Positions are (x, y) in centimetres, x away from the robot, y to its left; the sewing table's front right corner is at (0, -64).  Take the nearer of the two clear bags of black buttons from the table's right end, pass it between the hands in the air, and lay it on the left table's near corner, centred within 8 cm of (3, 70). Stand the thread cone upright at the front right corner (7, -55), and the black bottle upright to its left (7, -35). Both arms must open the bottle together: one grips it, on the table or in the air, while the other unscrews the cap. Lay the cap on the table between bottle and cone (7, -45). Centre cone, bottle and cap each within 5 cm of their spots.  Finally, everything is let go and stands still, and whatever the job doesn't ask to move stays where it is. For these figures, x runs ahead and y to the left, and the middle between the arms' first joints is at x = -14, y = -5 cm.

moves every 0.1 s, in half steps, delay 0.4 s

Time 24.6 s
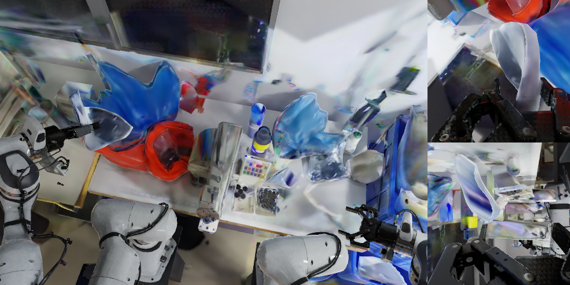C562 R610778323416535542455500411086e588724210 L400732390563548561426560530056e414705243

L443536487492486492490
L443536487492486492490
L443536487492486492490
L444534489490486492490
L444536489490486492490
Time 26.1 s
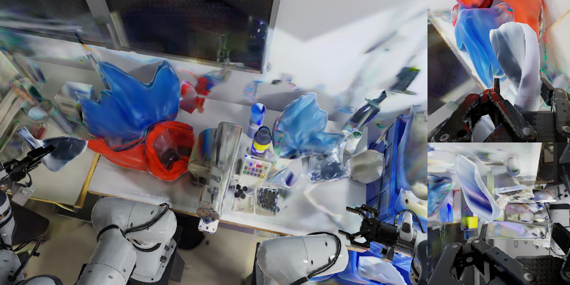C562 R611778323416535542455500411086e589724210 L353759379545550574439578485056e408699250

L453544491492490494490
L457550494494490493490
L464558496495494495490
L469560499497496497490
L476564502
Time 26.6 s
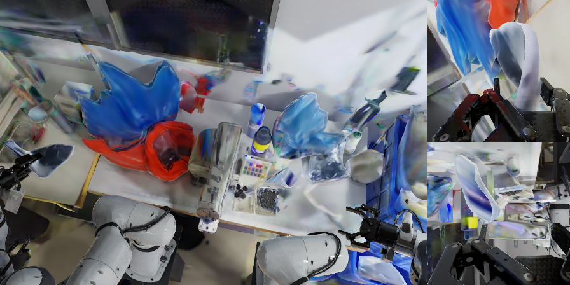C562 R611778323416535542455500411086e589724210 L338770376540552576447581473056e401700253

L480566503
L484566504
L486560503
L492536502
L494528501
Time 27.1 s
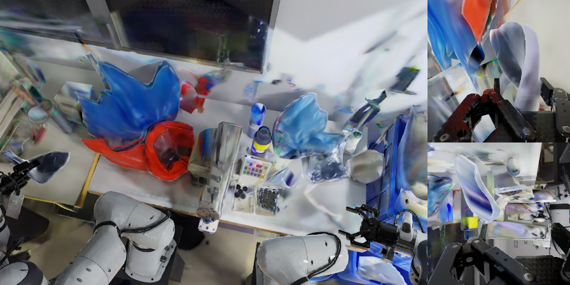C562 R611778323416535542455500411086e589724210 L330784375538553576451581468056e394704256

L496528501
L497534503
L497526505
L496514501
L498510500
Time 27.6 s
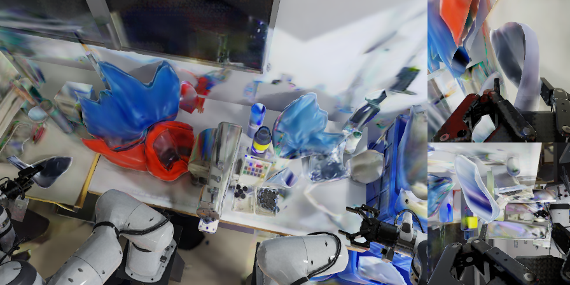C562 R611778323416535542455500411086e589724210 L327798375538553576451581468056e388712258

L500512502
L502516501
L500514500
L500514500
L500508502
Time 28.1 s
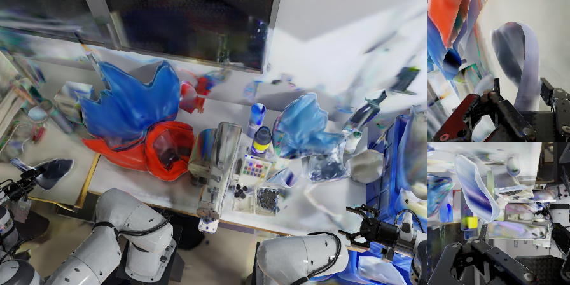C562 R611778323416535542455500411086e589724210 L327804375538553576452581468056e385715258

L500504502
hold
hold
hold
hold
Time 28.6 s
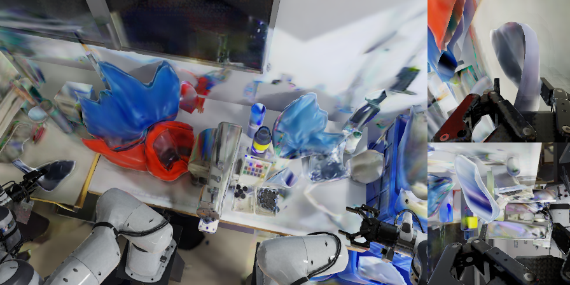C562 R611778323416535542455500411086e589724210 L327807375538553576452581468056e384717259

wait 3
L502498500500498500514
L500500500500498500512
L500500500500500500512
L500500500498500500507
hold
hold
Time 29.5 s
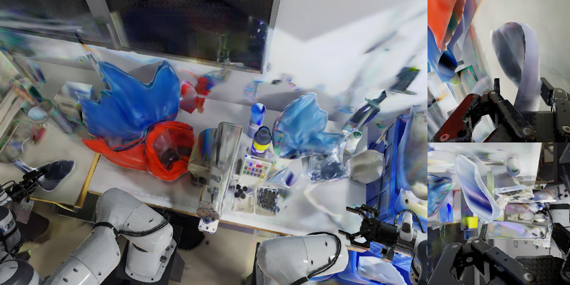C562 R611778323416535542455500411086e589724210 L327807375538553576452581468059e384717259

hold
hold
hold
hold
hold
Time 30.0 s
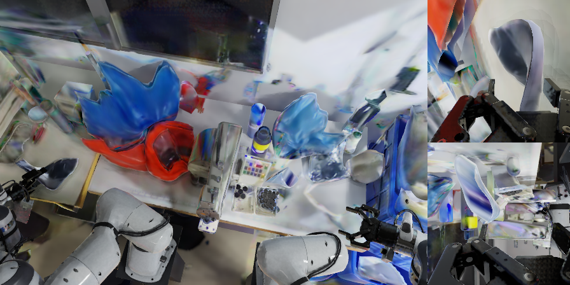C562 R611778323416535542455500411086e589724210 L327807376538553576452581467068e384717258

L493492489
L488484476
L485474464
L485472463
L483474465
L484474467
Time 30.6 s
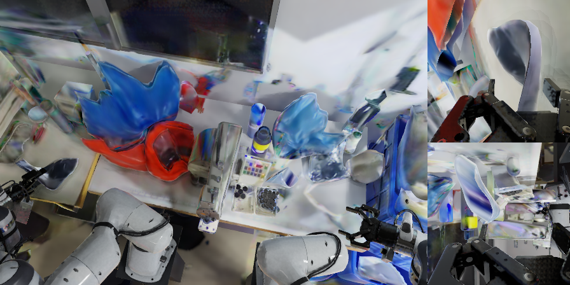C562 R611778323416535542455500411086e589724210 L326806374537553576452581467068e385716258

L488460468497504505500
L494444466492508510500
L510434483484512518500
L525432502481516523500
L533436517479516526500
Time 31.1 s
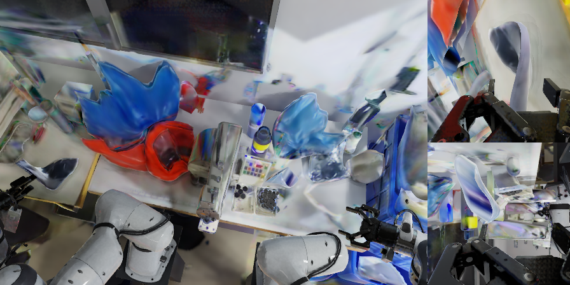C562 R611778323416535542455500411086e589724210 L322801366537554576452581467068e388714256

L528436514479514526500
L528436512479514526500
L530436511478514526500
L530436511478514526500
L530436511480514528500
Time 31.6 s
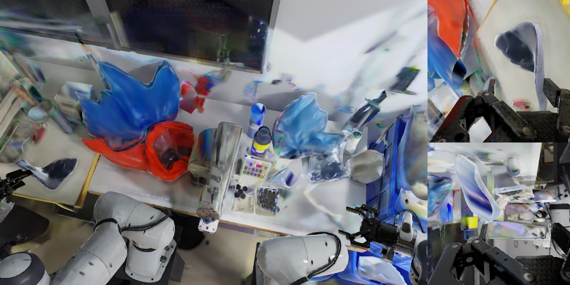C562 R611778323416535542455500411086e589724210 L325783364534571562432564464068e397696260

L529436509480516528500
L529436509479514526500
L527434510479514526500
L527432510479516526500
L527436508479514526500
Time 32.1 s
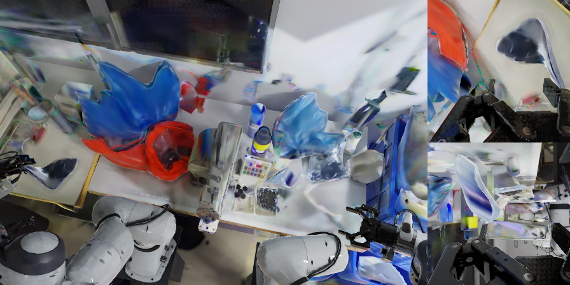C562 R611778323416535542455500411086e589724210 L333766368521588542414537465068e409679267

L525438508479512526500
L518454506484508518500
L511468502489506513500
L501486498495504505500
L499492496
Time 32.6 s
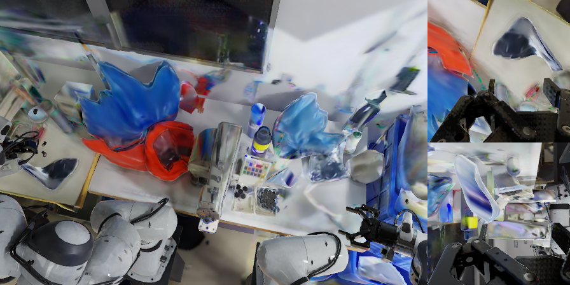C562 R611778323416535542455500411086e589724210 L340749372503597523404509474068e421671271

L499496496
L498496499
L500496500
L500496500
L500496500
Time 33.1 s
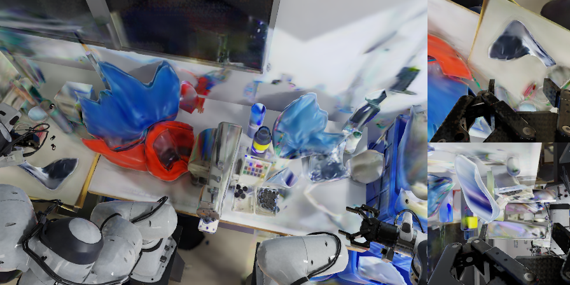C562 R611778323416535542455500411086e589724210 L342744373496599516402500478068e424669272

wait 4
L519498502500506502500
L538496503500510502500
L559496504500514502500
L563498505499518502500
L565498507499518502500
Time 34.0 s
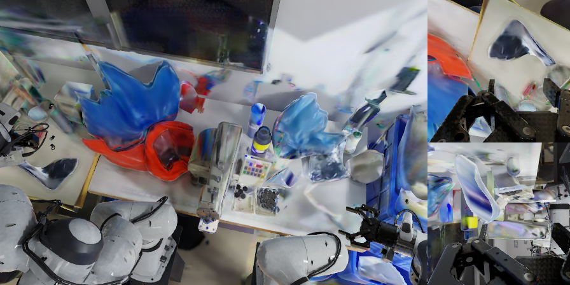C562 R611778323416535542455500411086e589724210 L343743373497599516402500479068e424670271

L563496507499518502500
L565494505499520502500
L565496505498518500500
L565496507498516500500
L566496509499518502500
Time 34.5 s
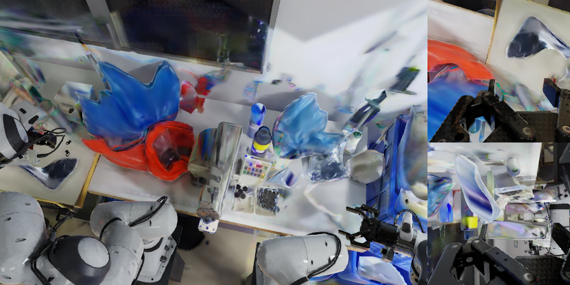C562 R611778323416535542455500411086e589724210 L357742375498599516400499493068e427673265

L568496508499518502500
L567496506498518500500
L566496509498518500500
L566496509499518502500
L566496509499518502500
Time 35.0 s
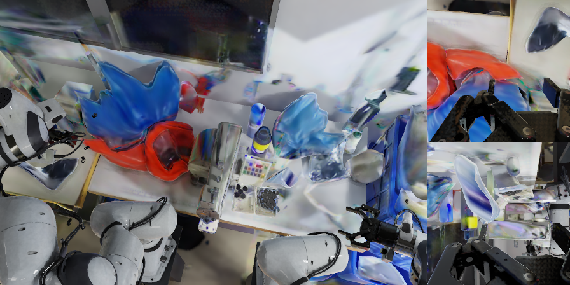C562 R611778323416535542455500411086e589724210 L376740377499599515401497513068e428678259

L565496507500518500500
L566494509500520500500
L568496508499520502500
L568496508499518502500
L566496509498518500500
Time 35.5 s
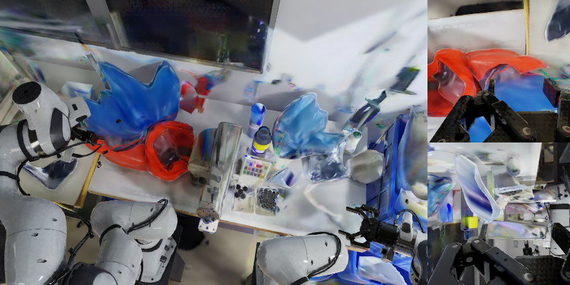C562 R611778323416535542455500411086e589724210 L394739379500599514405496530068e427682255

L566496509498518500500
L566496509498518500500
L568496510499518502500
L566496509499518502500
L568496508499518502500
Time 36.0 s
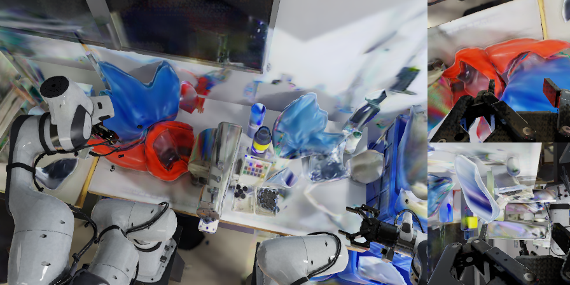C562 R611778323416535542455500411086e589724210 L411738381502599512412496547068e423684255

L566496509498518500500
L566496511498518500500
L566496511498518500500
L567494513499518502505
L565496513499518502505
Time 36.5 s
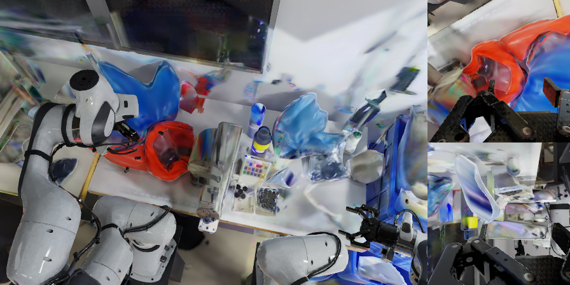C562 R611778323416535542455500411086e589724210 L429736384502599511422495563068e418683258

L565496513498518500500
L567496513498518500500
L567494513498518500500
L567494513499518502500
L565496513498518500500
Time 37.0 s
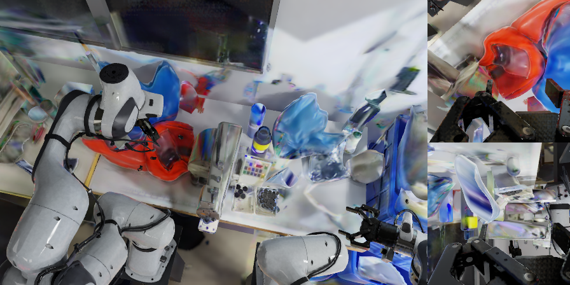C562 R611778323416535542455500411086e589724210 L447735386502600509435495576073e415678264

L567496513498518500500
L567496513498518500500
L567496513500518502500
L567496513500518502500
L566496511498518500500
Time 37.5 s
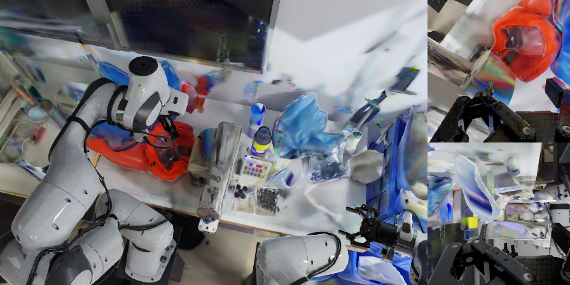C562 R611778323416535542455500411086e589724210 L464734388503600507449496586073e414672274

L567496513496518501500
L567496515499518502500
L569496514499518502500
L569494512498518500500
L565496513498518500500
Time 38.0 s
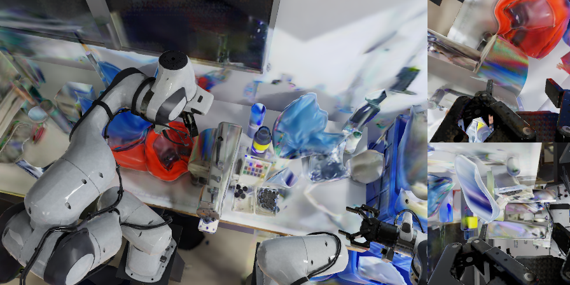C562 R611778323416535542455500411086e589724210 L482732390503600505466496594073e416666285

L565496513498518500500
L567498513499518502500
L567500515499518502500
L569504512498518500500
L569506512498516500500
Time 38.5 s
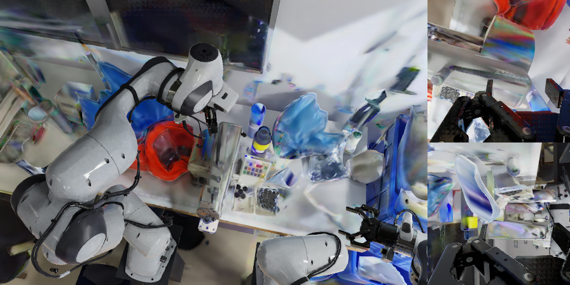C562 R611778323416535542455500411086e589724210 L500731392502600504483497599073e423660297

L565510513498514500500
L567512513499514502500
L567516513500514500500
L567518513500514500500
L565524513498512500500
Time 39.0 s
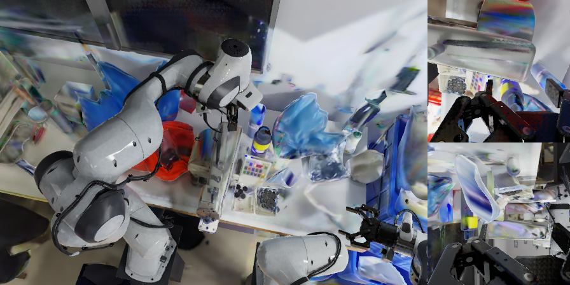C562 R611778323416535542455500411086e589724210 L517731395501600502500498600073e433657307

L563526514498510500500
L563528514500510500500
L556528511500510500500
L535520508500506500500
L520524507500504500500
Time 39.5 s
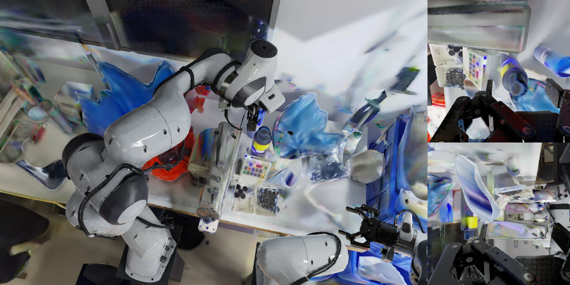C562 R611778323416535542455500411086e589724210 L534736397500600501513499599073e445657316

L515528504
L517534504500502500500
L518530506
L509516504
L505512503
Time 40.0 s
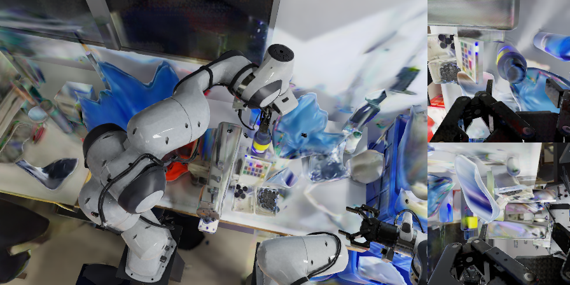C562 R611778323416535542455500411086e589724210 L545742399500600501520499598073e453658322

L502516501
L503520503
L503520503
L503518503500500500500
L502516501
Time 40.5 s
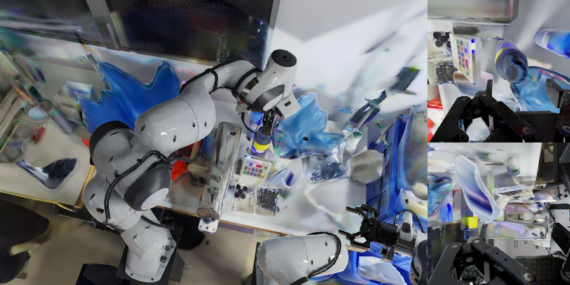C562 R611778323416535542455500411086e589724210 L547747399500600501521499598073e455658324

L503510503
L501506504
L500504502
L500504502
L500504502
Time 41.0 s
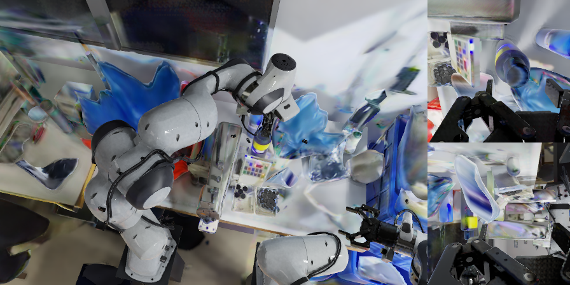C562 R611778323416535542455500411086e589724210 L547750399500600500521500598073e456659325

L500504502
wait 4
L500512502
L500524502
L500534502
L502532500
L500516500
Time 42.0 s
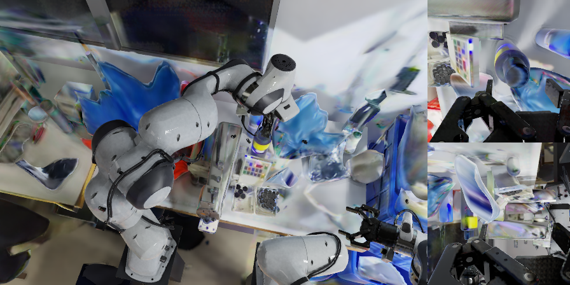C562 R611778323416535542455500411086e589724210 L547751399500600501521500598073e457659325

L500514500
L500514500
L500520500
L502514500
L500510500
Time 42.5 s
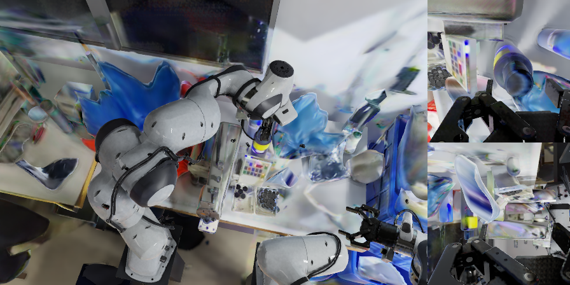C562 R611778323416535542455500411086e589724210 L548758399500600501520500598073e458659326

L500512500
L500516500
L502514500
L501506498
L500500498
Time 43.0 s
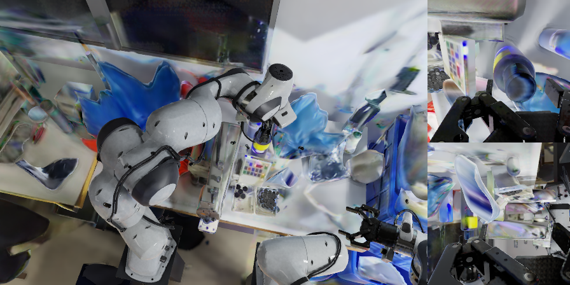C562 R611778323416535542455500411086e589724210 L548761399500600501520500598073e459660327

hold
hold
L500498500500502500460
L500498500500502500460
L500498500500500500460
L500500498500500500460
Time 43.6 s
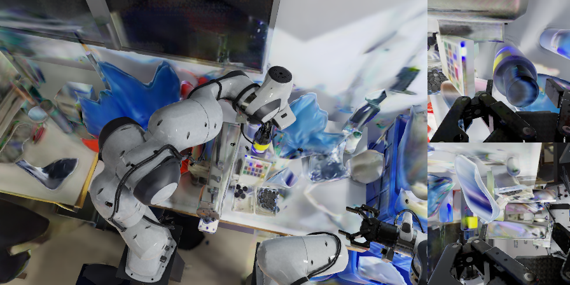C562 R611778323416535542455500411086e589724210 L548764399500600501521500598073e460660327

L500500498500500500460
L500500498500500500460
L500500500500500500460
L500500500500500500460
hold
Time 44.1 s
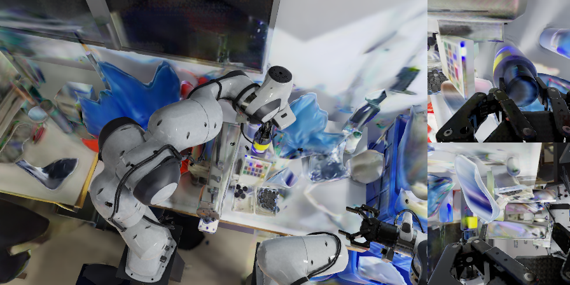C562 R611778323416535542455500411086e589724210 L548763399500600501521499598044e460660327

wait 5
L500482500
L500462502
L503424503
L503400505
L503388505
L506388507
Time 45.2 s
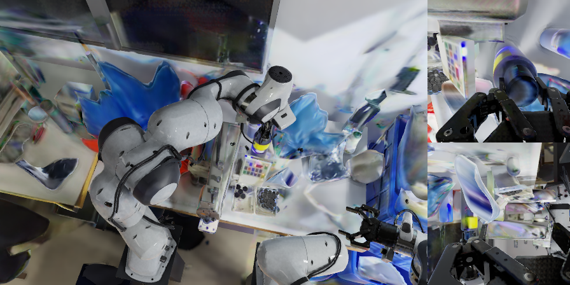C562 R611778323416535542455500411086e589724210 L548762399500600500521500598044e459660327

L506386507
L506384507
L509384502
L516388498500502502490
L534410486
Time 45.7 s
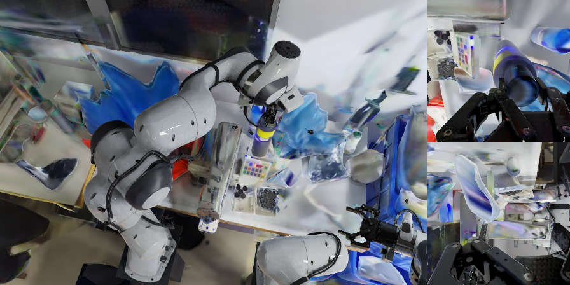C562 R611778323416535542455500411086e589724210 L549737400500600501521499598044e456659325

L544428479
L551452471500502500490
L549464472
L548478470
L552486467
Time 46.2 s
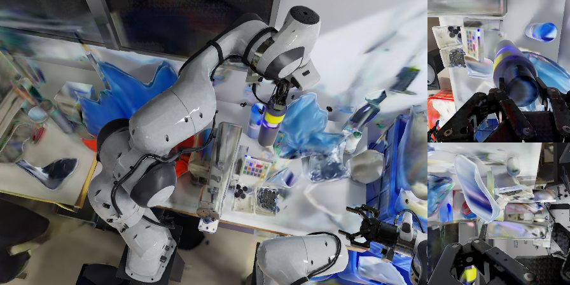C562 R611778323416535542455500411086e589724210 L553710398500600501522499598044e459660326

L551492465
L547494466500502500490
L544496462
L545498458
L544500452
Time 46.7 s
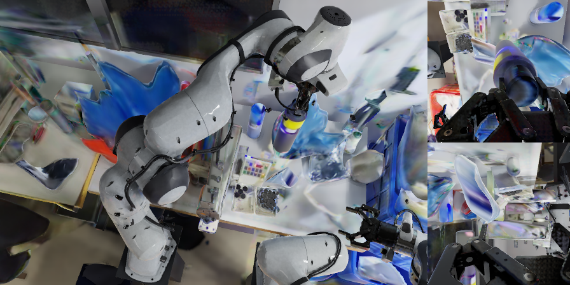C562 R611778323416535542455500411086e589724210 L567705389500600500523500597044e467662329

L542500451
L535502450502502500490
L535504448
L530508445
L528510444
